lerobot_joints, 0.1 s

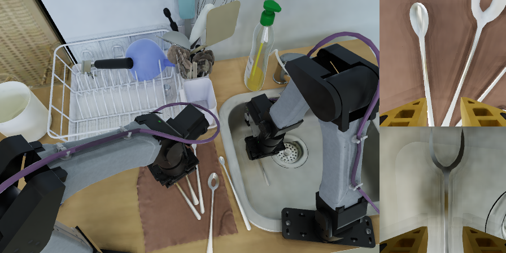R joints 29 121 38 -1 -1 8, 261 -202 32, 10 4 -99, 11 -99 -3, 27. L joints -37 93 53 -45 0 -76, 174 49 192, 6 -7 -100, 41 -91 9, 26. Camera -74 21 882, 48 -2 -88, -14 -99 -5
{"right_j1.pos": 29.1, "right_j2.pos": 120.6, "right_j3.pos": 37.8, "right_j4.pos": -0.7, "right_j5.pos": -0.6, "right_j6.pos": 8.0, "right_grip.pos": 29, "left_j1.pos": -37.2, "left_j2.pos": 93.1, "left_j3.pos": 53.1, "left_j4.pos": -44.7, "left_j5.pos": 0.1, "left_j6.pos": -76.3, "left_grip.pos": 28}

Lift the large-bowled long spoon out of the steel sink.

{"right_j1.pos": 29.4, "right_j2.pos": 121.1, "right_j3.pos": 38.0, "right_j4.pos": -1.6, "right_j5.pos": 0.0, "right_j6.pos": 8.5, "right_grip.pos": 28, "left_j1.pos": -37.1, "left_j2.pos": 93.4, "left_j3.pos": 53.5, "left_j4.pos": -45.8, "left_j5.pos": 0.3, "left_j6.pos": -76.5, "left_grip.pos": 27}
